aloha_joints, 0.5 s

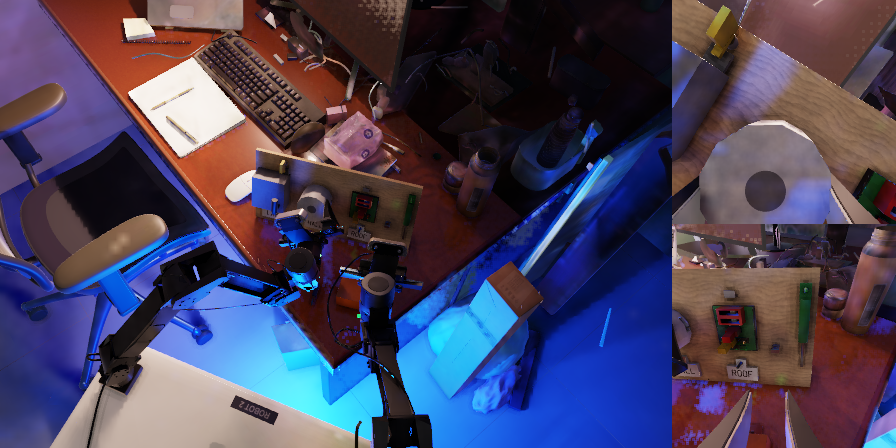R joints 26 80 43 19 13 5, 411 -154 162, 92 20 -33, 19 -98 -4, 25. L joints -44 132 74 68 -62 -22, 487 44 119, 95 31 5, 25 -84 49, 71. Camera -153 -269 1244, 47 19 -86, 37 -93 0
[-0.767, 2.306, 1.285, 1.195, -1.077, -0.380, 0.81, 0.449, 1.399, 0.747, 0.335, 0.230, 0.093, 0.29]

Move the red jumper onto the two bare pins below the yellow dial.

[-0.826, 2.229, 1.189, 1.228, -1.139, -0.342, 0.34, 0.449, 1.399, 0.747, 0.335, 0.230, 0.093, 0.28]
